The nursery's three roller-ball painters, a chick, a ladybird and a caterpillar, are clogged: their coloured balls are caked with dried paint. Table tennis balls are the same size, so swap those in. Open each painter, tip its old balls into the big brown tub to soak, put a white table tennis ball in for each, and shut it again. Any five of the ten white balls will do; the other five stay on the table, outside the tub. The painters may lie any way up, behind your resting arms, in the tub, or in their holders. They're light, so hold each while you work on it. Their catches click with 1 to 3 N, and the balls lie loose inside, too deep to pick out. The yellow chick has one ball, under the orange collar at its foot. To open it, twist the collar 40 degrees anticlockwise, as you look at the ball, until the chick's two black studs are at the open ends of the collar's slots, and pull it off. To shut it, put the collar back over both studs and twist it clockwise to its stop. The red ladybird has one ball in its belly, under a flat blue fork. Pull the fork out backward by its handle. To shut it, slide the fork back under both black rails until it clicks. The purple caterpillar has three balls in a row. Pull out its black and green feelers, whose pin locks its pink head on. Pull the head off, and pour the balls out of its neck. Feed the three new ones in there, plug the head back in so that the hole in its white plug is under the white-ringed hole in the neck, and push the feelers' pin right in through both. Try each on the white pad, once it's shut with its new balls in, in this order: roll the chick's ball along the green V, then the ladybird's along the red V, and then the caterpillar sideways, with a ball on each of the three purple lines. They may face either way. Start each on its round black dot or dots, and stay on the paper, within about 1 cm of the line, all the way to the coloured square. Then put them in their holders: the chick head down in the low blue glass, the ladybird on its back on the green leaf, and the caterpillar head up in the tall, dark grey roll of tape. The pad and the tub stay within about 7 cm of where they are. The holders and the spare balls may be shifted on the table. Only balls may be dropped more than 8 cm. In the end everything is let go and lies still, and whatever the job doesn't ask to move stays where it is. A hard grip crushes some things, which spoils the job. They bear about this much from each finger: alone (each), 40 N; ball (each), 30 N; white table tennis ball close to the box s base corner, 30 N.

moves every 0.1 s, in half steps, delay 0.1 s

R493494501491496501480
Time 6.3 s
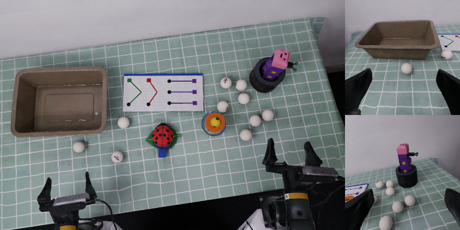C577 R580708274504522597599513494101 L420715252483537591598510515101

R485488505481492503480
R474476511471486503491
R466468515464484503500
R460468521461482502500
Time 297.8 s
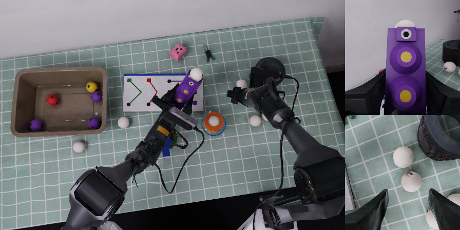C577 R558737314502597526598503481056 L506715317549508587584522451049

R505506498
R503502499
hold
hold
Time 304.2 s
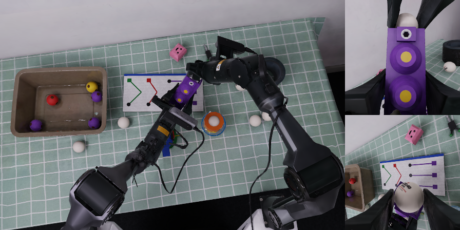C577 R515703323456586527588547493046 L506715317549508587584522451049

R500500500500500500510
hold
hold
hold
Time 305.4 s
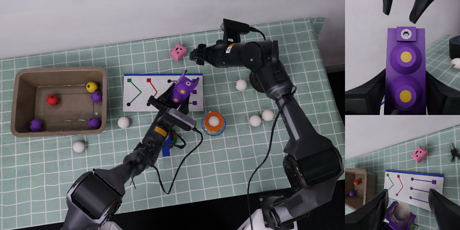C577 R517699336449579534586550513056 L502714317543508590584532457049

R501564546524478493500 L457510500500488522490
R503558540520480493500 L461512500499490519490
R504568538522478489500 L457514500500488522490
R506574535523474485500 L451514500500486526490
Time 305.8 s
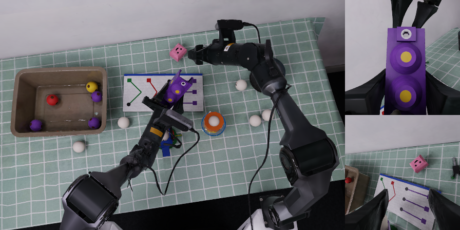C577 R517708342447576537585545529056 L497713317538509592583541462049

R505578532527470481500 L444516499502484529490
R506578528527468481500 L442514499501484530490
R504564521529466481500 L442514499499484530490
R504552517531466482500 L442512499501484530490
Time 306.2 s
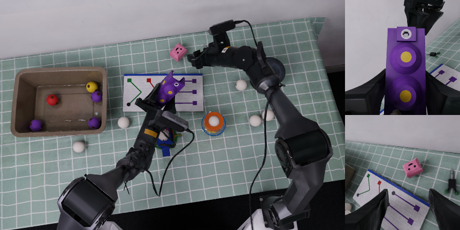C577 R517719346447575539581530551056 L489714317529511595578555469049

R503540514531468482500 L441514496501484530490
R501532513533468483500 L441514496499484530490
R493532519532470485500 L458512496498488521490
R485536522532470485500 L475508499500492511490
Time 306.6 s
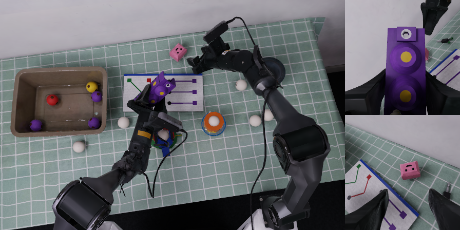C577 R516723348446572543571512569056 L482714317520514597571566476049

R480538522522480489500 L486508499499496504490
R480538518509490493500 L490508498
R481532516 L492508499
R481522514 L492506499
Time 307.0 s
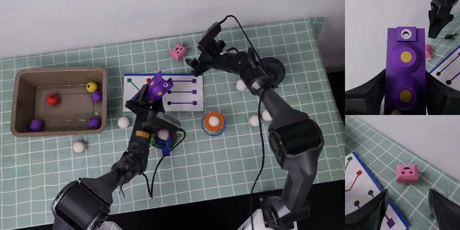C577 R514729351446571545566503575056 L481715316519514597570567476049

R483514515 L492506499
R486514514 L494504500
R488514515502498501500 L496502500
R486514514
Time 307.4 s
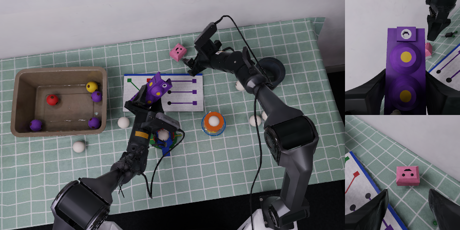C577 R512731353446571545566502575056 L480715316519515597570567476049

R489512513
R490508509
R493504506
R494502504
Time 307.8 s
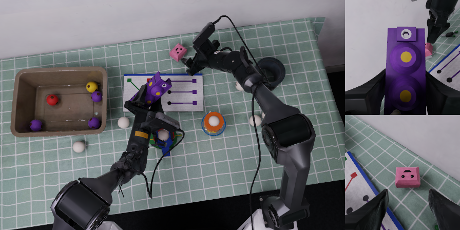C577 R511733354446571545565502576056 L480715316519515597570567476049

R494502504
R496502505
R496502505
hold
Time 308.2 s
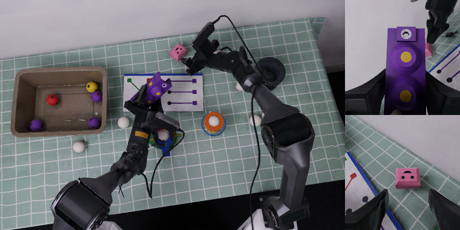C577 R511733354445571545565502576056 L480715316519515597570567476049

hold
hold
hold
R489512506500500500514
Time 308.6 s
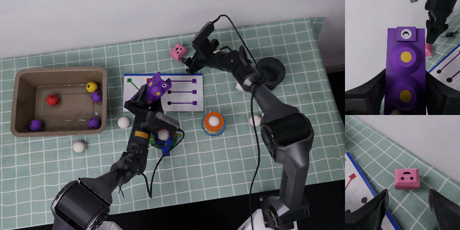C577 R511733355445571545565502576056 L480715316519515597570567476049

R480522513500500500514
R474530518500500500507
R472534521
R476530523
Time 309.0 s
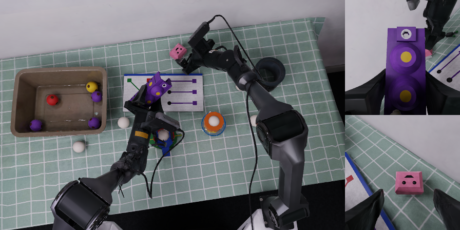C577 R507738357445571544564502577070 L480715316519515597570567476049

R481526520
R486520518
R495512513
R496510511
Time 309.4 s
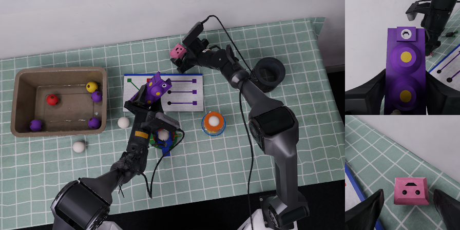C577 R503742359445570544565503576070 L480715316519515597570567476049

R496510511
R494510510
R494512510
R494512510
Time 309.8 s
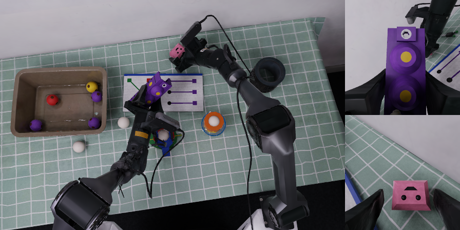C577 R502743361445570544565503576070 L480715316519515597570567476049

R496510509
R500506506
R502502505
R504498506
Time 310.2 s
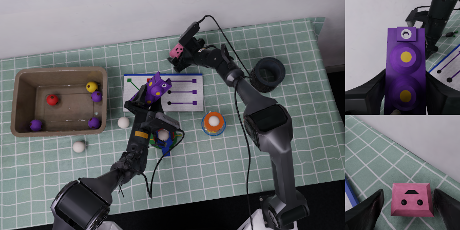C577 R501745361445571544565503576070 L480715316519515597570567476049

R505498504
R503500503
hold
hold
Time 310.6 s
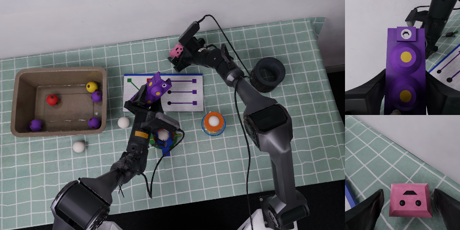C577 R501745362445571545565502576070 L480715316518515597570567476049

hold
hold
R500500500500500500490
R498500499500500500490
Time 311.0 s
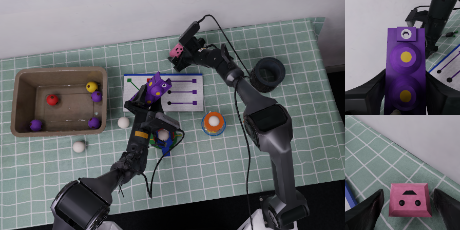C577 R501745362445571545565502576065 L480715316518515597570567476049

R498500499500500500481
R498500499500500500481
R498500499500500500481
R499500497500500500481
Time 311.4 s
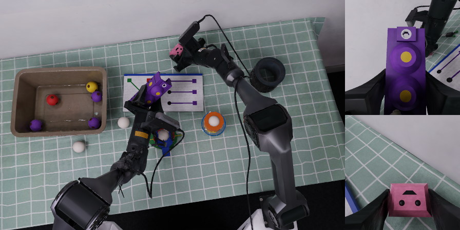C577 R501745362445571545565502576050 L480715316518515597570567476049

R500500500500500500490
R500500500500498500490
R501472498500500500490
R501444498
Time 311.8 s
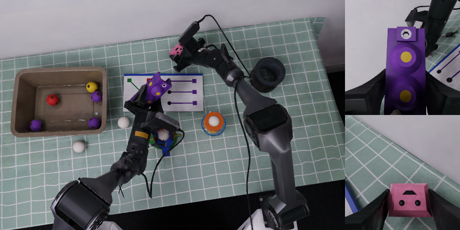C577 R501745362446571545565502576050 L480715316518515597570567476049

R499416491493506506490
R498394484489508511490
R500400474478516517490
R501416464471522519490
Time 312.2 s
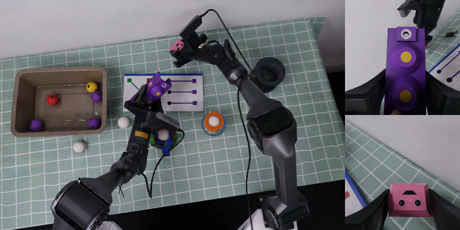C577 R502732361445571544569508572050 L480715316518515597570567476049

R504434458466526521490
R504444457466528521490
R505452455464528520490
R508458452463528518490
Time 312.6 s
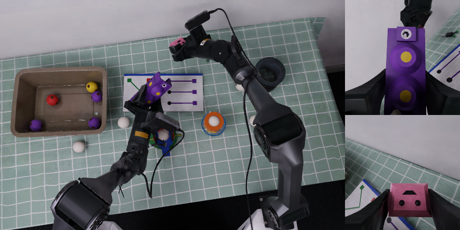C577 R502721355444572542578529556050 L480715316518515597570567476049

R508460452463528518490
R510460452463528518490
R510460452463530518490
R511460451463530518490
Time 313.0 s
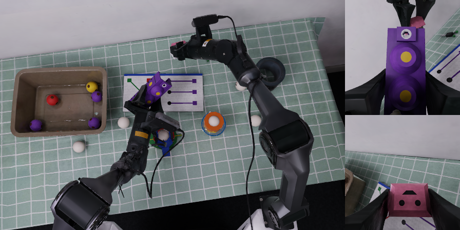C577 R503714349443573538582546534050 L480715316518515597570567476049

R511460451462530519490
R510460452462528519490
R510460452463528518490
R508460452463528518490
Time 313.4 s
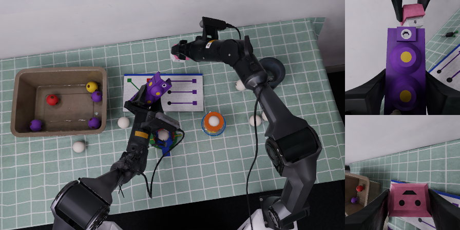C577 R504707342442574533580559510050 L480715316518515597570567476049

R505462448463528518490
R504464446463528518490
R495476442465526516490
R488488444471522514490
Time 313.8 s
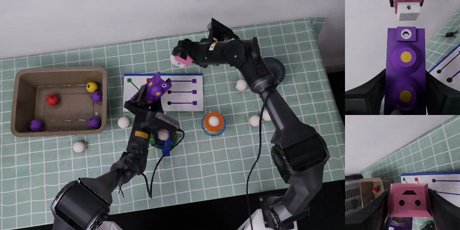C577 R504700336440574530573566484050 L480715316518515597570567476049

R487496456479512509490
R485504468487506506490
R484508476492502503490
R483510478
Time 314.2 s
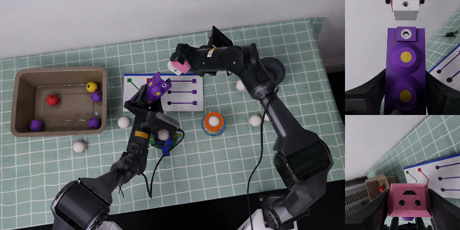C577 R502701330439575527570566475050 L480715316518515597570567476049

R485506483
R488504487
R490504487
R490504487
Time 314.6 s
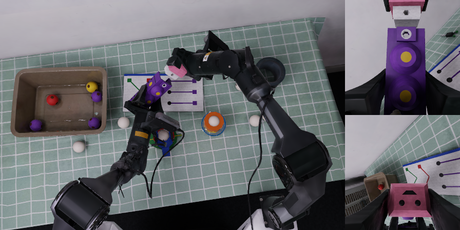C577 R499703328439575527570566474050 L480715316518515597570567476049

R488506487
R489504489
R493500491
R498498495
